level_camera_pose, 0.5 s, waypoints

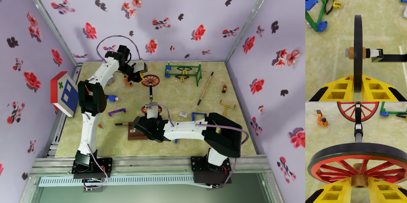R -6 742 363, -4 51 86, 100 -1 5, 21. L -62 714 578, 70 71 2, 4 0 -100, 8. Camera 847, 0 86 50, 100 0 0
R499686341496551586600499505021 L484678395570571502504500400008

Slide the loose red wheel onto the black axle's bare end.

R499685341496550586600499505000 L485678395570571502504500400000
